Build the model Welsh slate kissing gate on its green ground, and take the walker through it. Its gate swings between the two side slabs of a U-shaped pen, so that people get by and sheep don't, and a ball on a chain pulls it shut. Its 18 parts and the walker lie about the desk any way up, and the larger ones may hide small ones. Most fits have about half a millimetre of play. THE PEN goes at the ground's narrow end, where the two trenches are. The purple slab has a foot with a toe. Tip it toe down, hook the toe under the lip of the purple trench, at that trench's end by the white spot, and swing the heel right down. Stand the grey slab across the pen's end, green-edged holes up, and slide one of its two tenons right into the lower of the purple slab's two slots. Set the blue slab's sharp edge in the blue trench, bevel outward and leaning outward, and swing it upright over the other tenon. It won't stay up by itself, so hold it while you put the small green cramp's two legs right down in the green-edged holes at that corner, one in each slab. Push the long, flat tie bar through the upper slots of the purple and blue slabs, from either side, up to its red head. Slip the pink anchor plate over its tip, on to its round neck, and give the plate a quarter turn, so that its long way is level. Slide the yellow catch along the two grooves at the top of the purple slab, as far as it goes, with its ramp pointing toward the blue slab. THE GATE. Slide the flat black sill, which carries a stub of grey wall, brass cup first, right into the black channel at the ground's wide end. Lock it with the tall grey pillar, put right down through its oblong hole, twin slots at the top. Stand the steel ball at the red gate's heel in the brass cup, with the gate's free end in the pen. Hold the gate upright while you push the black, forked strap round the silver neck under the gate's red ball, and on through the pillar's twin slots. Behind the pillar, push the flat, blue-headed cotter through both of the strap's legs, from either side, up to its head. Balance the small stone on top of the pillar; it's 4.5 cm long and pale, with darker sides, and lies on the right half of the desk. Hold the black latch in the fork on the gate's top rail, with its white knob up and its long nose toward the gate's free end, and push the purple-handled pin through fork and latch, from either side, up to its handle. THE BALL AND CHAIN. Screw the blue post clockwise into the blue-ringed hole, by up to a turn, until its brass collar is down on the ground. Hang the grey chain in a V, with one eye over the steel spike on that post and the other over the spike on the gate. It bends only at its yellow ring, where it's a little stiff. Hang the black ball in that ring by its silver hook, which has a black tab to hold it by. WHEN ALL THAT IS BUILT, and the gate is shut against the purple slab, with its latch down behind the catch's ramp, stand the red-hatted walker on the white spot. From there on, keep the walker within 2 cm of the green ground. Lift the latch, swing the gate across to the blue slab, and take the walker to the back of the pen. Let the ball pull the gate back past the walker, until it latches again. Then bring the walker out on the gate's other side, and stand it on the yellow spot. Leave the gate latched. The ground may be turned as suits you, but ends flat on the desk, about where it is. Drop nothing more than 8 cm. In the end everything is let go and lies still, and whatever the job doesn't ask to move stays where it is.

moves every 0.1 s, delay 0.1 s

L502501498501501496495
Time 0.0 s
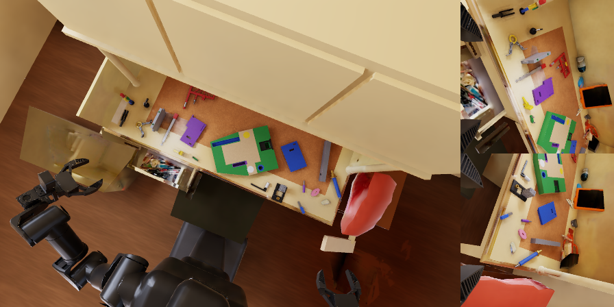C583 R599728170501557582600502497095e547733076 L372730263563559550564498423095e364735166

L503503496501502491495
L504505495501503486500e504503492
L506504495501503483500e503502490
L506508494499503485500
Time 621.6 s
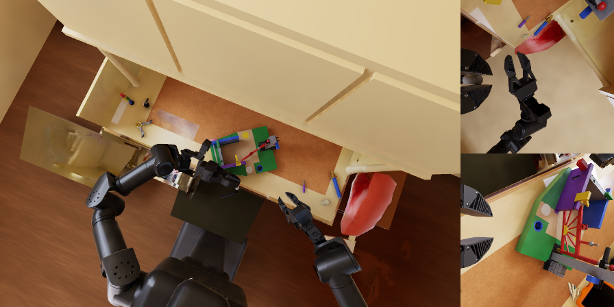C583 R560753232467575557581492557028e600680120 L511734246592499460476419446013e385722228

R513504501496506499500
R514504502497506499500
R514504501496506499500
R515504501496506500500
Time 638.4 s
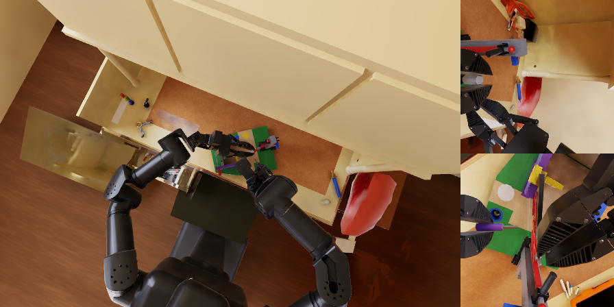C583 R536752263515590541577463553011e570662185 L526736279596522482483494402012e401722235

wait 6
L500501500502500501490
L501501500503501502490
hold
L501499500502501501490
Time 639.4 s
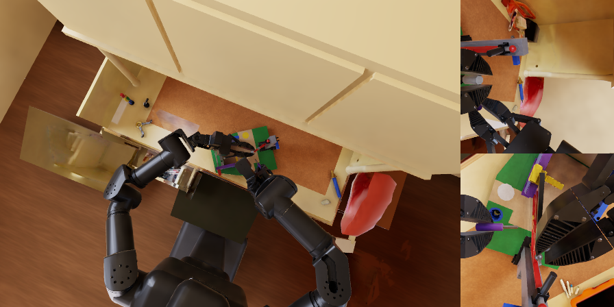C583 R536752263515590541576463553011e570662185 L527736279595524482483497402012e401722235

L501501500503501502490
L501500500503501502490
hold
hold
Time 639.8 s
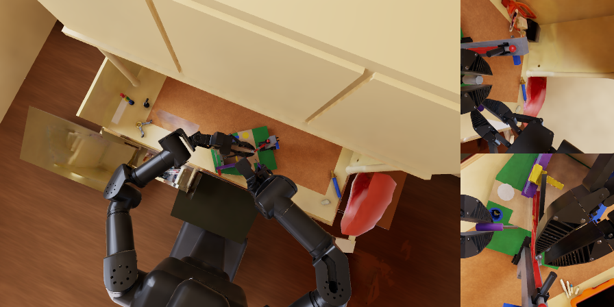C583 R536752263515590541576463553011e570662185 L527737279595526482482499402012e402721236

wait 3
L501500499
L501502499
L501503500
L500503500
L500504500
L500504500
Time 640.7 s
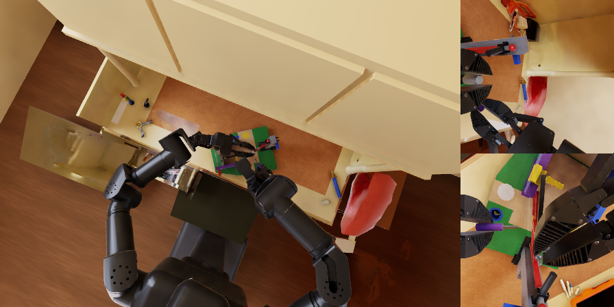C583 R536752263515590541576463553011e570662185 L527737279595527482481500402012e402721236

L500504500
L500504500
L500505499
L500504499
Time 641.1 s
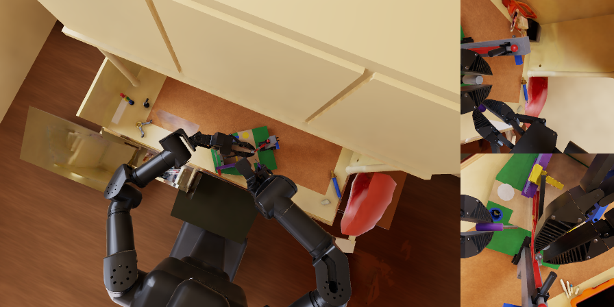C583 R536752263515590541576463553011e570662185 L527738279595527482481500402012e402721236

L500504499
L500504500
L500504500
L500503500
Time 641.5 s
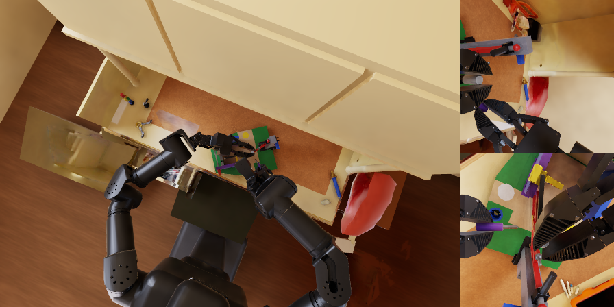C583 R536752263515590541576463553011e570662185 L527739279595527482481500402012e402722235

L500502499
hold
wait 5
R499500502 L500501500
R498500503 L500502500
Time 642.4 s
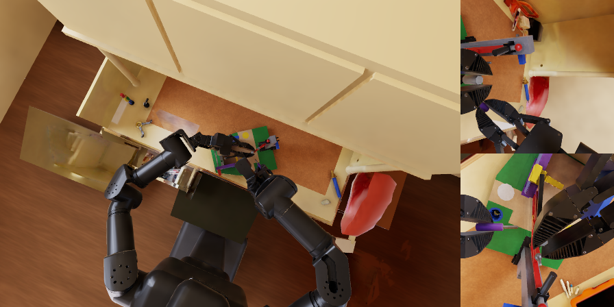C583 R536752263515590541576463553011e570662185 L527740279595527482481500402012e402722235

R498500503 L500502500
R499500502 L500502500
R499500502 L500502500501499500490
R498501502500500499490 L500502500
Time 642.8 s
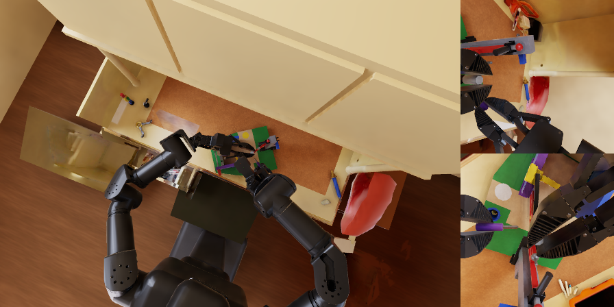C583 R536752264515590541576463553011e569662186 L527740279595527482482500402012e402722235

R498501502 L500502500
R499501502 L500502501
R500501502 L500502500
hold
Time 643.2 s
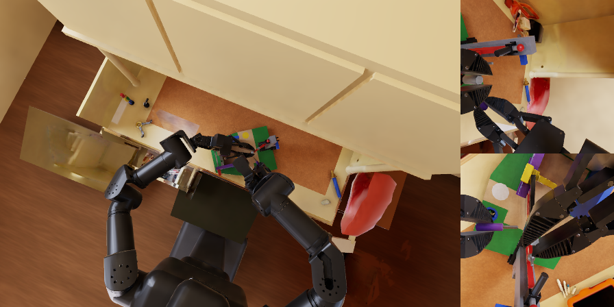C583 R535752265516590541576462553011e568662187 L527741279595527483482501402012e402722235

R500501501 L500502500
R499501501500501499490
R499501502 L500502500
R499501502 L500502500
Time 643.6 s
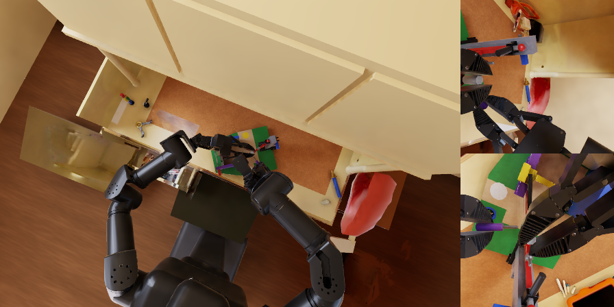C583 R534752266517590541576462552011e567662187 L527741279595527483482501402012e402723235

R500501502 L500502499
hold
hold
Re503505500
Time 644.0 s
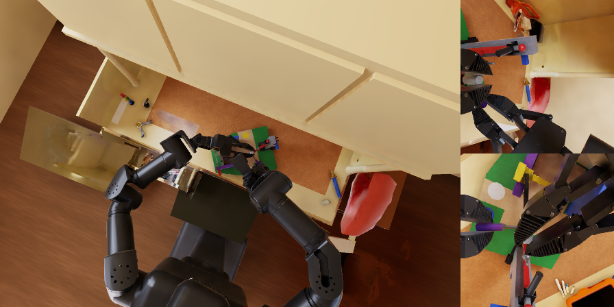C583 R534752267517590541576462552011e566662188 L527742279595527483482500402012e402723235

Re503505500
hold
hold
hold
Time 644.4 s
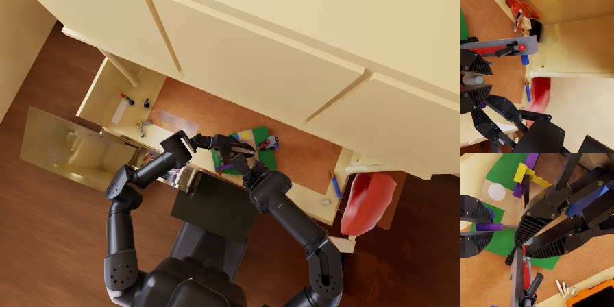C583 R534753266517590541576462552011e566663188 L527742279595527483482500402012e402723235

R500498501 L499500500
R499498501 L498500500
L498500500
hold
hold
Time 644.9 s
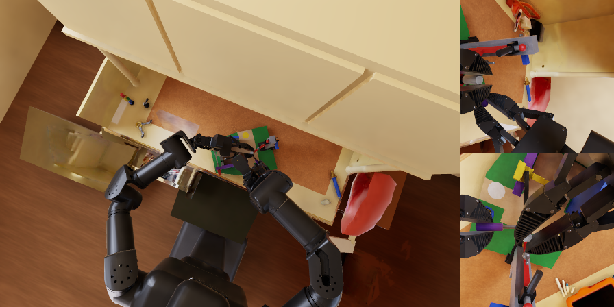C583 R534752267517590541576462552011e567663188 L527742279595527483482501402012e402723235

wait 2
R499501500501500499490 L499499500
hold
R497502499
R498502499500500499490
hold
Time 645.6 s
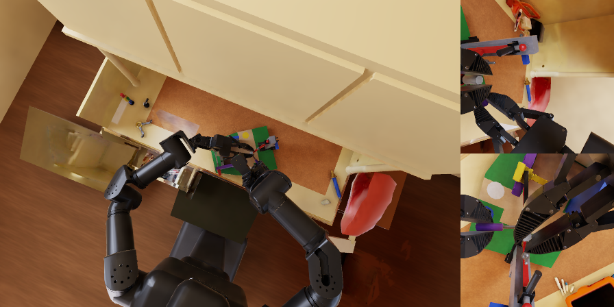C583 R534752267518589541576461552011e566663188 L526742279595527483482501402012e401723235

R500501500500500498490
hold
R500500501
R501500501501500498490
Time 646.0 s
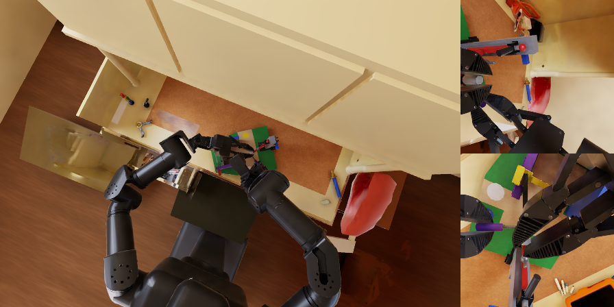C583 R533753267519589541575460552011e565663189 L526742279595527483482500402012e401723235

R500501500
R498501499e500506502
Re500505501
hold
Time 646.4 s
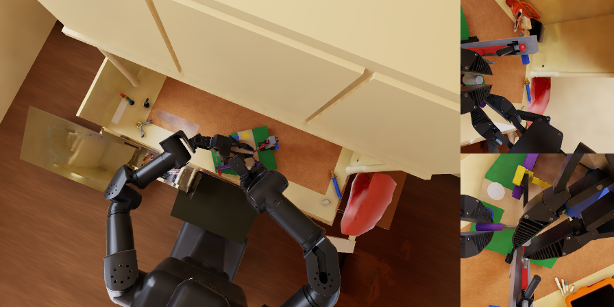C583 R533753267520589542575459552011e565664189 L526742279595527483482500402012e401723235

R502499501
hold
hold
R501499501
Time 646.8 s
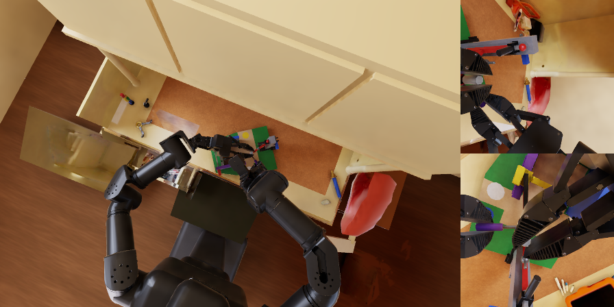C583 R533753267520588542575458552011e565664189 L526742279595527483482500402012e401723235

R501499502
hold
hold
hold
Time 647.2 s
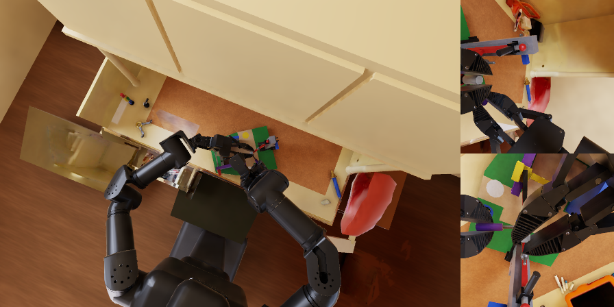C583 R534752267521588542575458552011e565664189 L526742279595527483482500402012e401723235

hold
hold
R499501499
R498502498
R498502499
R498501499
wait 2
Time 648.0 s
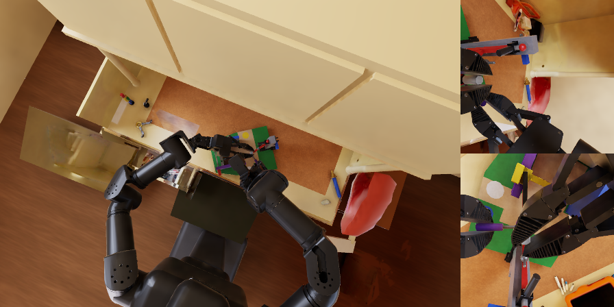C583 R533753267521588542575458552011e565665190 L526742279595527483482500402013e401723235

hold
R499501500
R498501501
R498500501
R499500502
R499500503
R500500502
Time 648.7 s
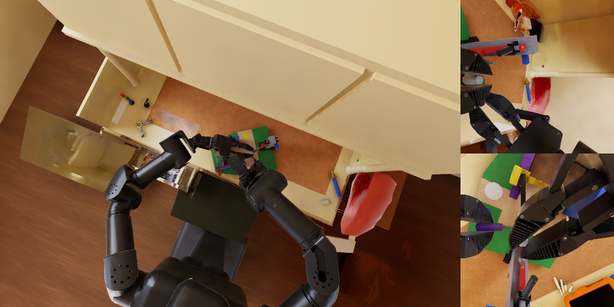C583 R532753268520588542575458552011e565665190 L526742279595527483482500402013e401723235

R500500502
R499500503
R499500503
R499500503e500506502
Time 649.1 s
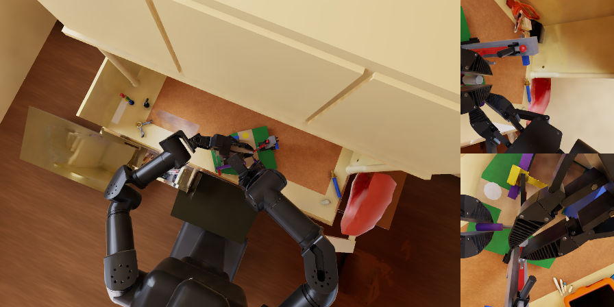C583 R532753268521589542575458552011e564665190 L526742279595527483483501402012e401723235

R499500502e501506501 L501500498
R499499502 L501500498
R500498502 L501500498
R500498502
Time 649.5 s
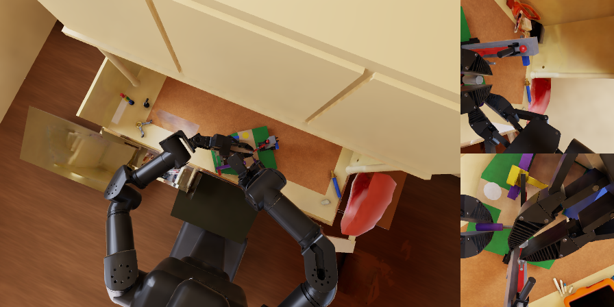C583 R532753268521589541574458552011e564666191 L526742279595527483483501402012e401723235

R499499502
R499499502
R499499502
R499499502
R500499502
R500499502
R499499502
R499499502
R501499500
R502499498
R503499497
R503499497
R503499497
R503499496
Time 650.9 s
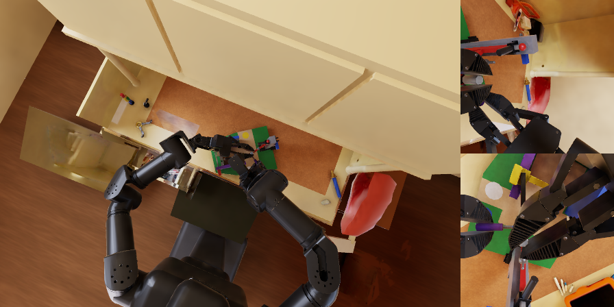C583 R533753267520588542575458552011e566666190 L526742279595527483482500402012e401723235

R503499496
R504500496 L499500502
R504500495 L499500502
R504500495 L499500502
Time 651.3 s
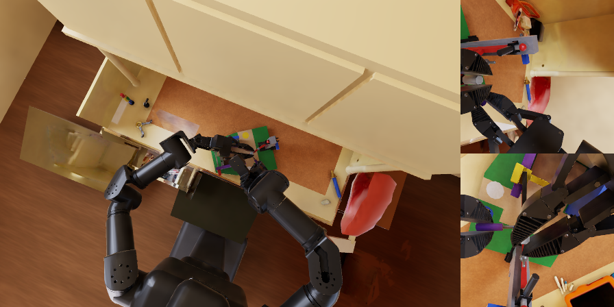C583 R533753267520588543575458551011e567666189 L526742278595527483482500402012e401723235

R503501496
R503501497
R503500497
R502500498
R501501499e500505502
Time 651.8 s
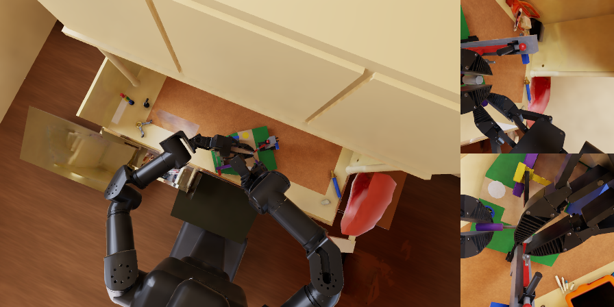C583 R534752267520588543575458551011e567666189 L526742278595527483482500402012e401723235

R501501499e499506502
R501502499
R501502499
R500503499
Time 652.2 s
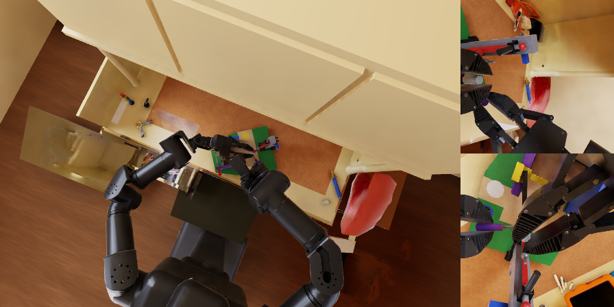C583 R534752267520588543575458551011e567667189 L526742279595527483482500402012e401723235

R500503499
R501502499
R502502498
R502502498
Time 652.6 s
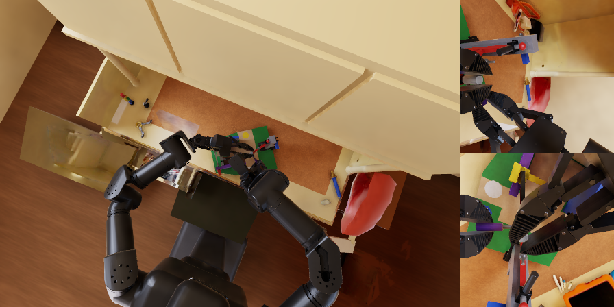C583 R533752268520588543575458551011e566667189 L526742279595527483482500402012e401723235

R502502497
R502502497
R501502498
R501502498
R501502499
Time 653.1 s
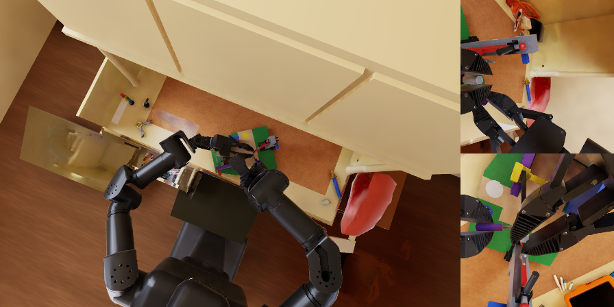C583 R533752267520588542575458552011e566667189 L526742279595527483482500402012e401723235

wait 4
R500500500 L501500500
R499501501 L501499500
R499501501
R498501502
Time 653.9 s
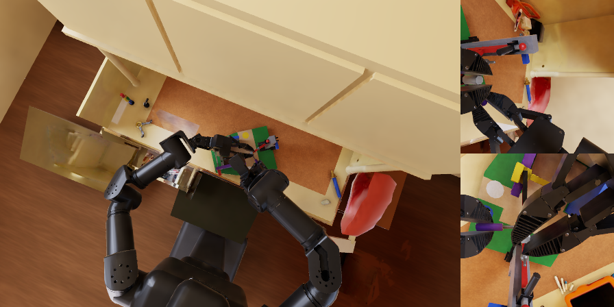C583 R533753267520588542575458552011e566667190 L526742279595527483482500402012e401723235

R498500502
R498500502
R499500502
R498500503
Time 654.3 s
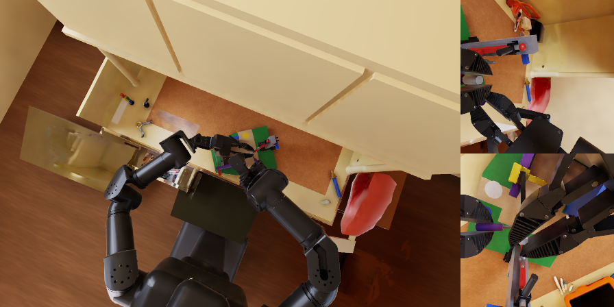C583 R533753268520588542575458552011e565667190 L526742279595527483482500402012e401723235

R498499502
R498499502
R498499502
R499499501
R499499501
R499499502
R499499501
R499499501
R499499501
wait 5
R499498501
R499498501
R499498501
R499498500
R498497500
R499497501
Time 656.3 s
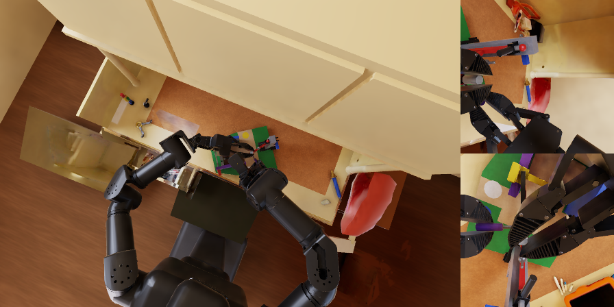C583 R533753268521589542575458552011e565667190 L526742279595527483482500402012e401723235

R499497501
R499497501
R499497501
R499497501
R499497501
R499497501
R499498501
R499499501
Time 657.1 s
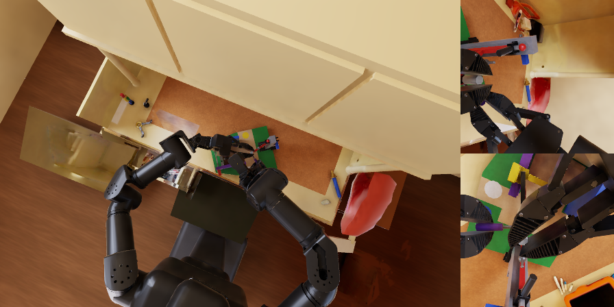C583 R533752268521589542575458552011e565667190 L526742279595527483482501402012e401723235

R499499501
R499499501
R499499501
R499499501
R499499501
R499499501
R499499501
R499499501
R499498501
R499498501
R499498500
R498497500
R499497501
L499502503
R501500499 L499502503
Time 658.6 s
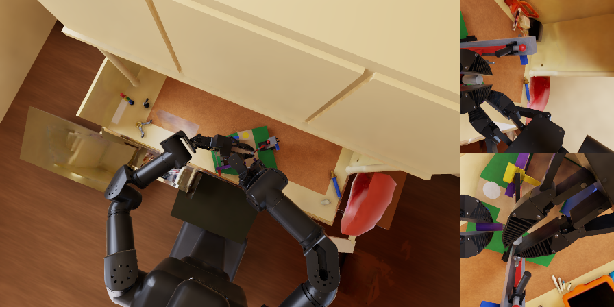C583 R532751268520588542575458552011e565667190 L527741278595527482482501402012e401723235

L499501503
L499501502
L499501502
L499501502
L499501502
L499501502
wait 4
R500500501
R500501501
R500501501
R499501502
R499501503
R499501503
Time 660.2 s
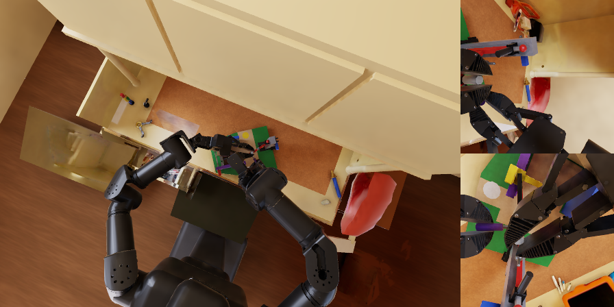C583 R532751269520589542575458552010e564667191 L527742279595527483482501402012e402723235

R499501503
R498501503
R498500503
R498500503
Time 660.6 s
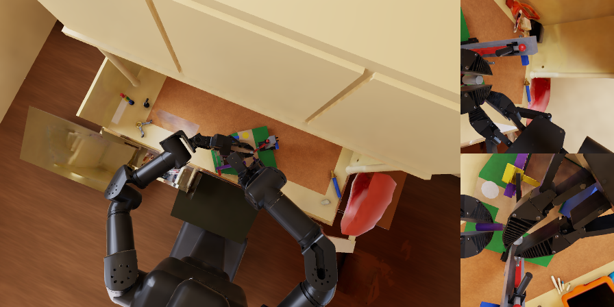C583 R532752269521589542575458552010e564667191 L526742279595527483482501402012e401723235

R497500504
R498500503
R498500502
hold
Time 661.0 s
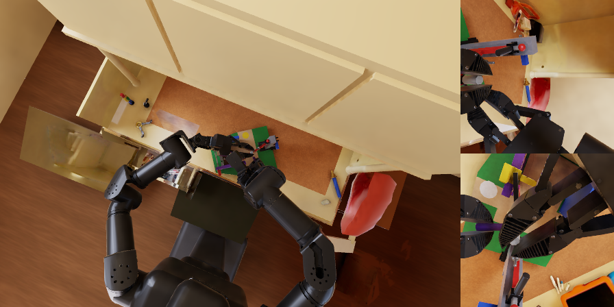C583 R531752270521588542575458552010e563667192 L526741279595527483482501402012e401723235

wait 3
R499501501
R500501501
R499501502
R499501502
hold
R500501501
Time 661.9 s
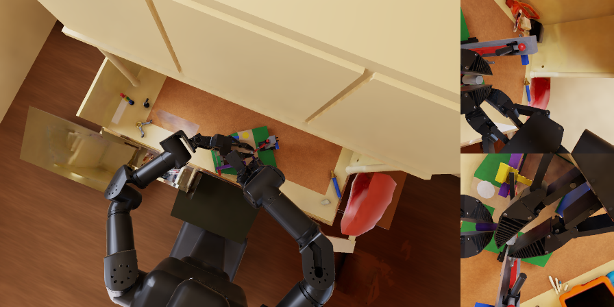C583 R531752271520588542575458552010e562667192 L526742279595527483482501402012e401723235

R499500502
R499500502
R499501502
hold
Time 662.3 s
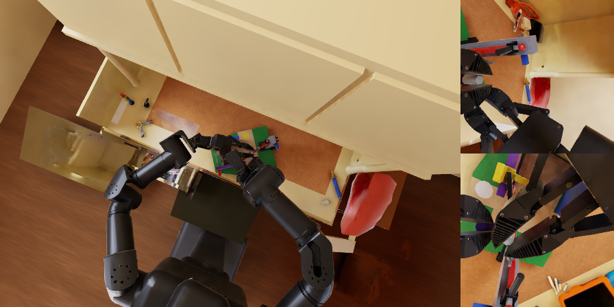C583 R530752272520588542575458552010e562667192 L526742279595527483482501402012e401723235

hold
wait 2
R500500501
R499500502
hold
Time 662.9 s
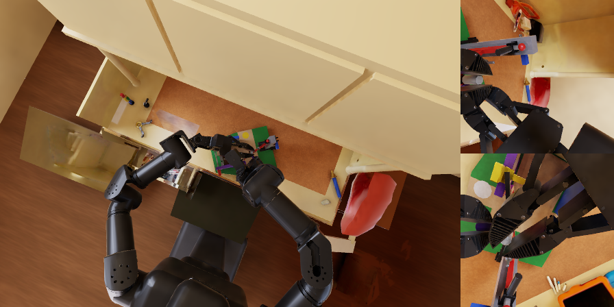C583 R530752272520588542575458552010e561667193 L526742279595527483482501402012e401723235

R499500501
R499500502
hold
hold
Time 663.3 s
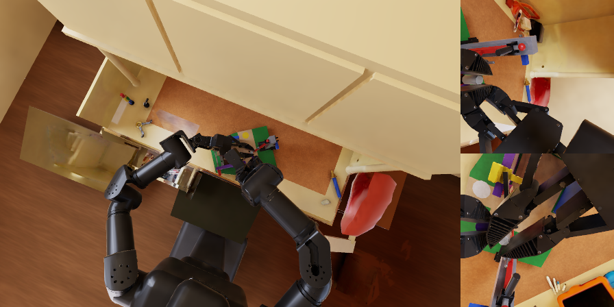C583 R530752272520589542575458552010e560667193 L526742279595527483482501402012e401723235

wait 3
R500500501500500500514
R500500501500500500510
R500500500500500500508
R500501498
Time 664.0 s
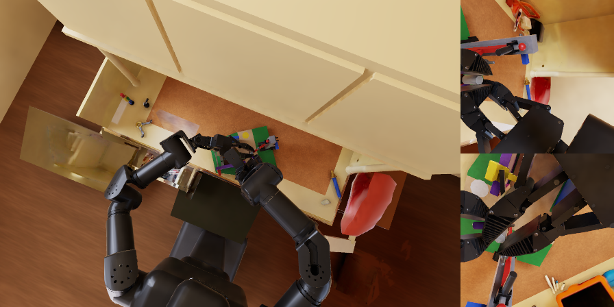C583 R529752273520588542575458552018e560667193 L527742279595527483482500402012e401723235

R500501498
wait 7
R500497499 L500499500500500500514
R500495498 L500499500500500500511
R500493498 L500500500500500500509
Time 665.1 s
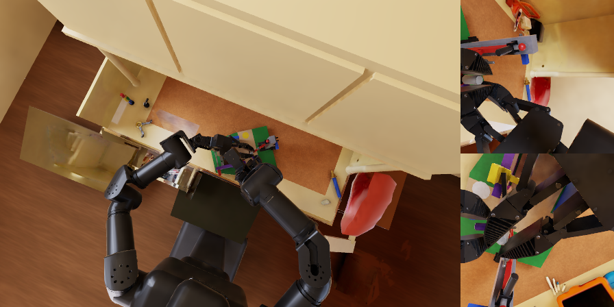C583 R529752272520589542575458552019e560667193 L527742279595527483482500402017e402723235

R499493498
R499494499
R499495499
R499495499
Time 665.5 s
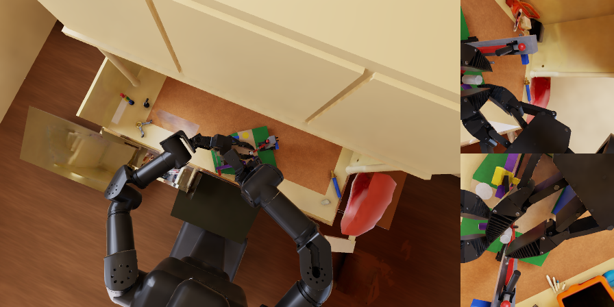C583 R529749271520589542575458552019e560666193 L527742279595527483482500402022e402723235

R500495499
R500495500
R500496500
R499496500
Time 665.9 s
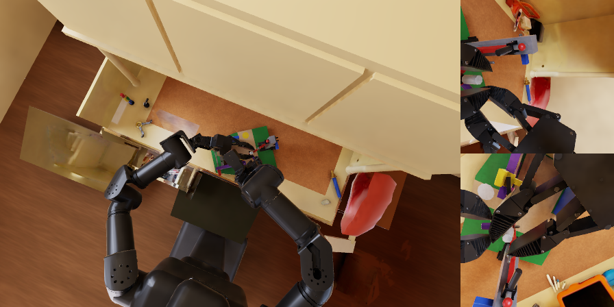C583 R529748271520589542575458552019e561665192 L527742279595527483482500402022e402723235

R499496499
R500496499
R500496500
R500496500
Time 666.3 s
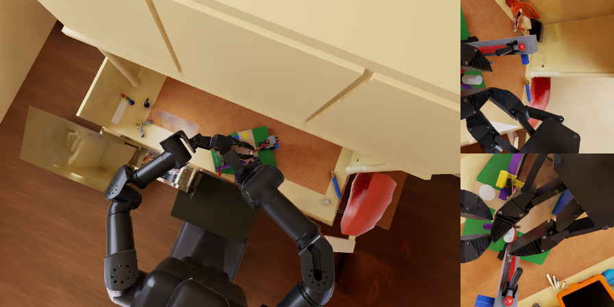C583 R528747270520589542575458552019e561664192 L527742279595527483482500402022e402723235

R499496500
R499496500
R500496500
R500496499
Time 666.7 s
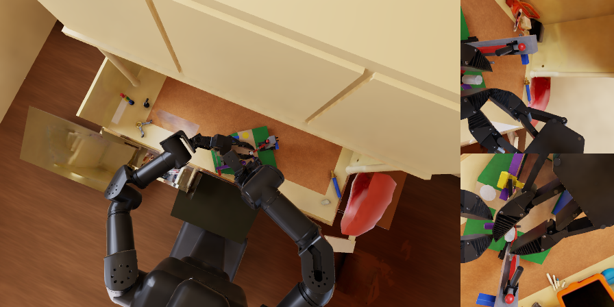C583 R528746270520589542575458552019e561664192 L527742279595527483482500402022e402723235

R500497499
R499498500
hold
hold
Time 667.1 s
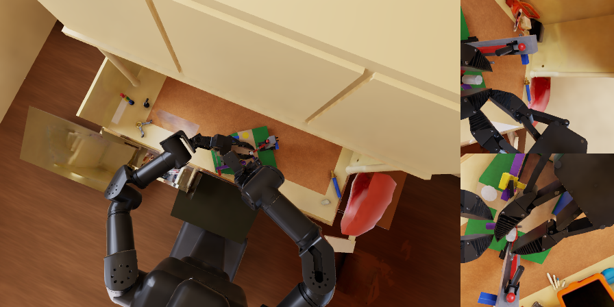C583 R528745270520589542575458552019e561663192 L527742279595527483482500402022e401723235

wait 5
R503500500499497498514 L494498501
R505501499497495497514 L489497503
R503501499497495498511 L490498503
R504501499496493497505 L490497502
